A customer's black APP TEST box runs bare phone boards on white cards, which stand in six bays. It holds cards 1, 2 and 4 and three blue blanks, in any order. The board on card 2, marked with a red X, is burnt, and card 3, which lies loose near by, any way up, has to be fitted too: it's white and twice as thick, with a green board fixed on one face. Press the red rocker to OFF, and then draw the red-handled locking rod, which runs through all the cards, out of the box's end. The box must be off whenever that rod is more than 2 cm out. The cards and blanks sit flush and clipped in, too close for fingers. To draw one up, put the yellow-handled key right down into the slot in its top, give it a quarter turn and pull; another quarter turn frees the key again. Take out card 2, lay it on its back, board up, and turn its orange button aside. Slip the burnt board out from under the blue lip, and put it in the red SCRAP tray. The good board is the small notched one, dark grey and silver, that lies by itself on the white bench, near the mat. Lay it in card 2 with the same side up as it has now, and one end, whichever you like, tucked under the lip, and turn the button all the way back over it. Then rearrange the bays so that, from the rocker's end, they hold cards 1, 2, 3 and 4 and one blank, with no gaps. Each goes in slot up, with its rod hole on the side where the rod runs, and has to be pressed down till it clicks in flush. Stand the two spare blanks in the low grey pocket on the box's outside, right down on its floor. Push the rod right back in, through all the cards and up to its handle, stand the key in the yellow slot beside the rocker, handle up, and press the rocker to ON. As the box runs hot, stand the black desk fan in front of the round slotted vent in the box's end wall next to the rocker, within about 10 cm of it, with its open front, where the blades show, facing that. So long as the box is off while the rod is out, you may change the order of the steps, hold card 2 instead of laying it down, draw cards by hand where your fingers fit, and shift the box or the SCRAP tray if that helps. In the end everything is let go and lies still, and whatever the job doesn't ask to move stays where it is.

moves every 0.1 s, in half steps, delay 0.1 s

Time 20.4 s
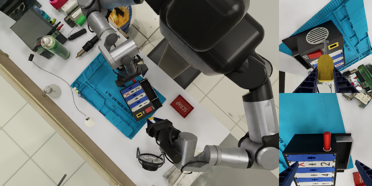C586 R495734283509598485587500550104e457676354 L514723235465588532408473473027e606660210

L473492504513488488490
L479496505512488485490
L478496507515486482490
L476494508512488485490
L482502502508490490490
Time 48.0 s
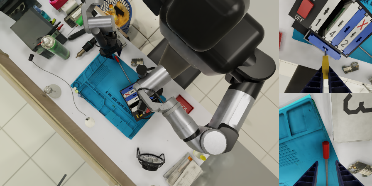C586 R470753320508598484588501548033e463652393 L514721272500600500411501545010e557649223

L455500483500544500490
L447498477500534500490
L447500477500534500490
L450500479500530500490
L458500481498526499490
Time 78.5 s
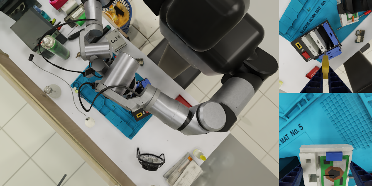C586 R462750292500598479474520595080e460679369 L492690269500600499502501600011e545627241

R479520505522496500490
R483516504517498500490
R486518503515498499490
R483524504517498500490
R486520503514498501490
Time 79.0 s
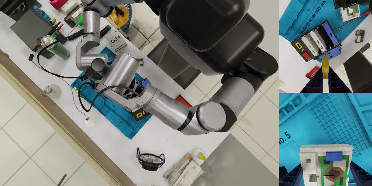C586 R458755293500600495471505596080e459680359 L492690269500600499502501600011e545627241

R493518502506498500490e494490483
R497520501e496492494
R497514503
R499514502
R502518501
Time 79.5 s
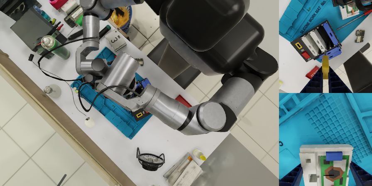C586 R457759293500600499470501595080e458680356 L492690269500600499502501600011e545627241

R502518501
R502510501
R502504501
R502504501500500500515
R502504501500500500515
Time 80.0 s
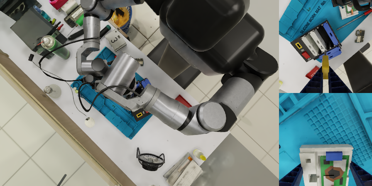C586 R457761293500600499470501595081e459681355 L492690269500600499502501600011e545627241

R502502501500500500511
hold
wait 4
R501490503503500499495
R501478503503500499495
R497468497
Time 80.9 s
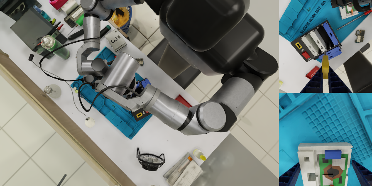C586 R457761294501600501470500595090e459680355 L492690269500600499502501600011e545627241

R493464495
R493472495497500501465
R494480493497500501465e490478503
R495484496499502502460e491478501
R493486495499500504461
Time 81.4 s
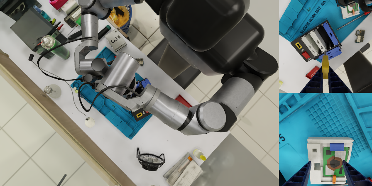C586 R457756294501600500471500596052e457677356 L492690269500600499502501600011e545627241

R495490496497500501472
R495492496497500501489
R495494496
R495496496
R494496498
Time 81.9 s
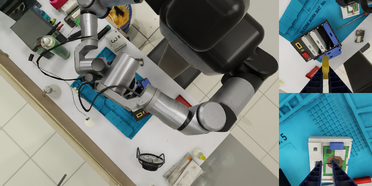C586 R458755294500600500470500595020e457676356 L492690269500600499502501600011e545627241

R495496496
R497496497
R499498497
hold
R516502508e501502509
R554508532502504501500e505508530
R589512554503506499500e509512549
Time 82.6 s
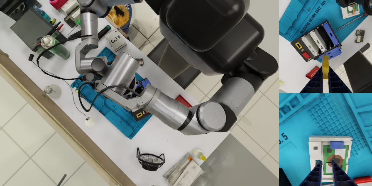C586 R459754295499600499472501596020e457676357 L492690269500600499502501600011e545627241

R581508551e509510544
R542504529e504504523
R512502509
R500502504
hold
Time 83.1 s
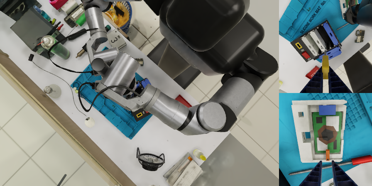C586 R471755301500600500473500596020e458677363 L492690269500600499502501600011e545627241

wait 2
R501504503
R500508504
R501508503
R499508502498498499500
R500504500498498499480
R499502502500500500480
R498500499500500500492
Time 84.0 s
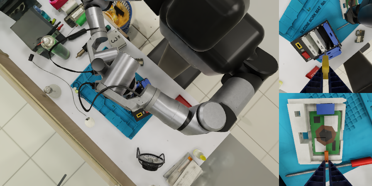C586 R471757302500600500473501596007e458678364 L492690269500600499502501600011e545627241

R498500499500500500495
R500500500500500500495
R500500500500500500495
R501502498
R500504500
R500504500500530500494
R500504500500562500494
R500504500500570500494
R500504500500570500494
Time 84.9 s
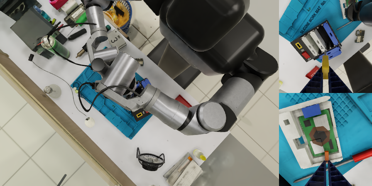C586 R471757302500600500502500600006e459679366 L492690269500600499502501600011e545627241

R500504500500572500494e504504512
R500504500500572500494e504504512
R500504500500570500494
R499504502500570500494
R501504503500570500494
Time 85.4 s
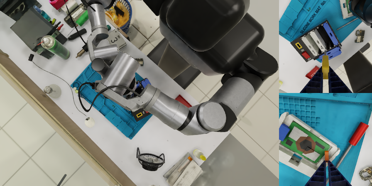C586 R471757302500600500563500577006e461681369 L492690269500600499502501600011e545627241

R501504503500570500494
R501504503500570500494
R501504503500570500494
R501504503500540500514
R501504503502510501512e496494499
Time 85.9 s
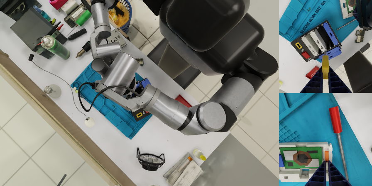C586 R470757302500600499596501526007e463684371 L492690269500600499502501600011e545627241

R504502501503502499509e494492498
hold
hold
hold
R500492500
R500482500
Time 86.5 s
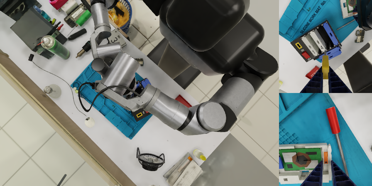C586 R471757303500600500597500524017e463684371 L492690269500600499502501600011e545627241

R499484497497460501511
R497492497497422501511
R498498499500412500516
R496498499500414500511e481470484
R496498499499414502516e482472485
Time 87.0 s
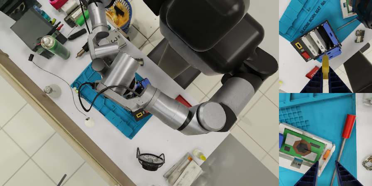C586 R471755303501600500571500570034e460680370 L492690269500600499502501600011e545627241

R494498498499412502511
R498500499500412500517
R496500499500414500512
R498498499500452500506
R497498497500490500500
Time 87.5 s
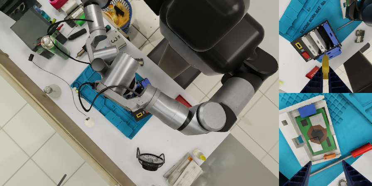C586 R471755303501600500502500600057e457675366 L492690269500600499502501600011e545627241

hold
hold
hold
hold
R496500499499496502500e500498500
R483500493499488502500e498496495
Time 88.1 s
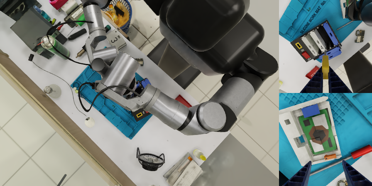C586 R471755302500600500499500600057e457675365 L492690269500600499502501600011e545627241

R468500490500478500500e495494490
R456500487500474500500e495492485
R456500485500474500500e496494483
R463500486500478500500e497494486
R476500491500486500500e497496490
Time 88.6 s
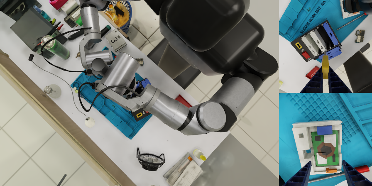C586 R463755300500600500480500598057e456674362 L492690269500600499502501600011e545627241

R491500496e499498497
hold
hold
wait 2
R500504500 L500504489
R500510500 L500506478
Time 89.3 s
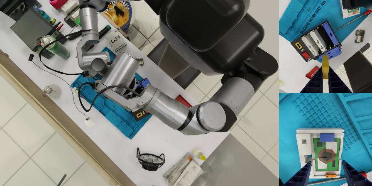C586 R460755299500600500474500596057e456673361 L492690268500600499502501600011e545628241

R499514502 L499510470
R499516504500502500500 L499510470
R499514504 L499510470
R499510504 L500506483e509490493
R499506502 L500506483e508490495
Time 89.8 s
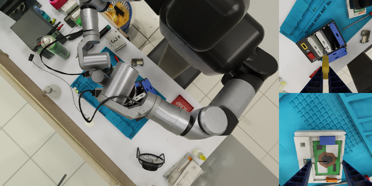C586 R460758299500600500474500597057e456674361 L492692262500600500502500600011e547629238

R499506502 L499506474
R499506502 L499508470
R501508503 L499510470
R499508502 L498510471
R501506503 L499506480
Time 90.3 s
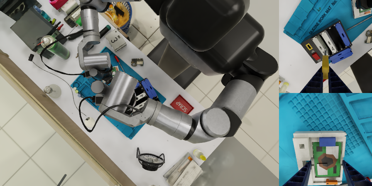C586 R460759299500600500474500597057e457675361 L491693256500600499502501600011e549628236

R499502502500502500478 L499506480
R499502502500500500478 L499508476
R499500502500500500487 L501510470
R499500502500500500490 L501510470e510496491
R500500500500500500490 L499510470e509494493
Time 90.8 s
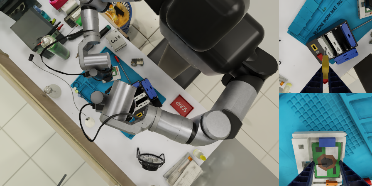C586 R460760299500600500474500597046e457675361 L491695250500600499502501600011e550629234

R500500500500500500490 L499504480
L498504482
L499506476
L499510470
L501510470
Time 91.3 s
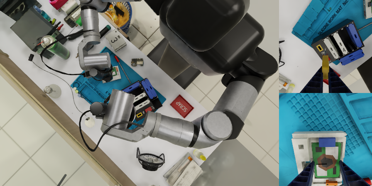C586 R460760299500600500474500597046e457675361 L491696244500600499502501600011e551629233

L501510470
L499506480
L499508480
L499508476
L501510470
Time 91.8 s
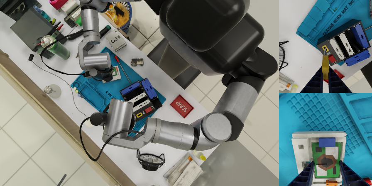C586 R460760299500600500474500597046e457675361 L491698238500600499502501600011e551630232

L501510470
L501510470
L501508481
R500498500502500488490 L501504492
R499494502507500477490 Le503488503
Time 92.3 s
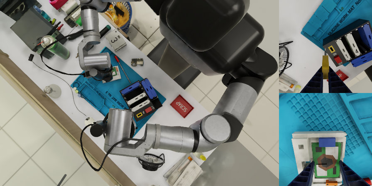C586 R460760299502600500474501597046e457675361 L491699232500600499502501600011e552632231

R498492499509502471490 Le503488503
R496492499509502471490 L500498496
R506496502504504484490
R516500504
R516500504
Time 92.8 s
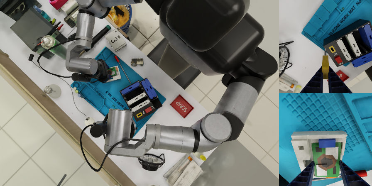C586 R461758299520598505475501597046e457675356 L491699232500600499501501600011e552630232

R506492502501498503490
R500486500500500506490
R500482500497500507490
R498482499497498507490
R498484499498498506490
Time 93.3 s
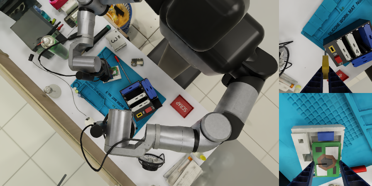C586 R462756300517599504475500597046e456674358 L491699232500600499501501600011e552630232

R499486497
R498486499500500506490
R498486499499500508490
R499486497497500507490
R499488497497500507490
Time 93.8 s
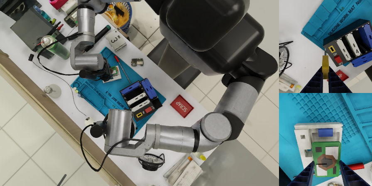C586 R462753300512599503475500597046e456672359 L491699232500600499501501600011e552630232

R499490497498500506490
R500492500499500504490
R498490499498500506490e496484505
R498490499498500506490e496484505
R499490497498498506490
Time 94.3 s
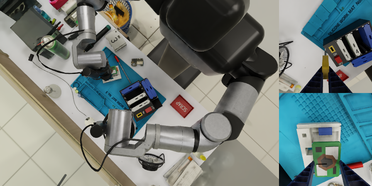C586 R462751300507600501475500597046e455670361 L491699232500600499501501600011e552630232

R499492497498498506490
R499490497498500506490
R498490499498500506490
R498490499498500506490
R499492497498500506490
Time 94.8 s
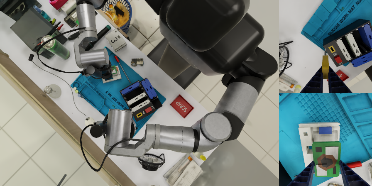C586 R462749300502600500475500597046e455669362 L491699232500600499502501600011e552630232

R499494497
R499496497
hold
hold
R529488486498494495490e501506492
R607462456488478480490e505522482
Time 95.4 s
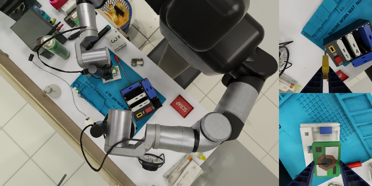C586 R462748300501600499474501597046e455669362 L491699232500600499502501600011e552630232

R693424435474460466490e510540469
R732392449466446461490e518552466
R721382483467442464490e520554465
R672396511470452473490e521546469
R600432518480470486490e515530482
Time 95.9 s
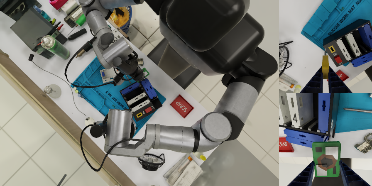C586 R506728290530594485447529580046e458678355 L491699232500600499502501600011e552630232

R539472509491486495490e507512492
R508494501
hold
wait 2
R503502493497498501490e501502498
R513510473489492500490e502504488
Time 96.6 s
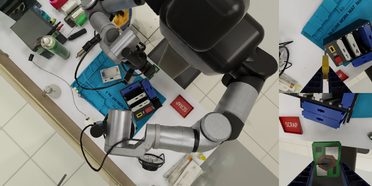C586 R519720292538591482439540569046e460682352 L491699232500600499502501600011e552630232

R525518446480484501490e505506476
R538528425473478502490e507506460
R548538409466468506490e511506451
R557546404461460511490e514506443
R564552402457454517490e516504437
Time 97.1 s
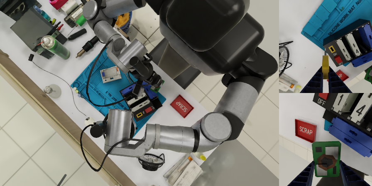C586 R527726274540586467425551543046e461683344 L491699232500600499502501600011e552630232

R570556409451448522490e518502436
R575558422449442527490e521500440
R580560439449436532490e524498438
R581556457449434532490e524496443
R575554473454436531490e521494450
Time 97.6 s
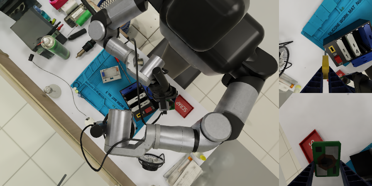C586 R546739252543575450410535475046e467683328 L491699232500600499502501600011e552630232

R568550490459438529490e522492455
R558542501466446526490e518492464
R540534507476460518490e514494475
R523520507486476509490e508496486
R507510503494492504490e502498494
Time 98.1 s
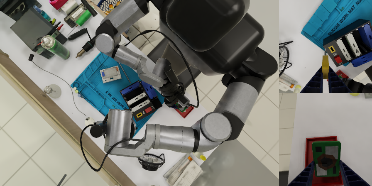C586 R560749250552569449428502430046e471682319 L491699232500600499502501600011e552630232

hold
hold
hold
hold
R503512503501498503490
R504524506503498503490
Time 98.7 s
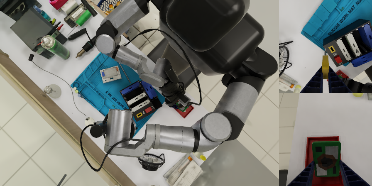C586 R561750251552568449430500429046e472682318 L491699232500600499502501600011e552630232

R503530508505500504490
R503524508
R506520502
R507518494
R507518492
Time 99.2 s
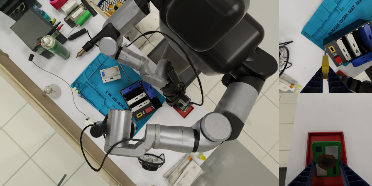C586 R563755251551570450430500428046e474684317 L491699232500600499502501600011e552630232

R504524495
R503528499
R500528500
R499522504503500503514
R496514505503500503510
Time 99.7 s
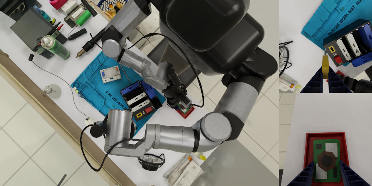C586 R565759250551570450430500428048e476686316 L491699232500600499502501600011e552630232

R497504501502500501506
hold
hold
hold
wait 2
R499490502498500499510
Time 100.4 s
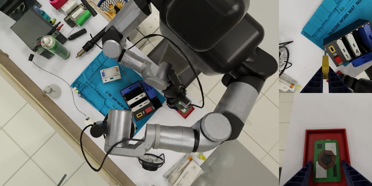C586 R564760250551571451430501428056e477686316 L491699232500600499502501600011e552630232

R496478505500500500510
R493470506500500500506
R494468504
R494470504
R494470504
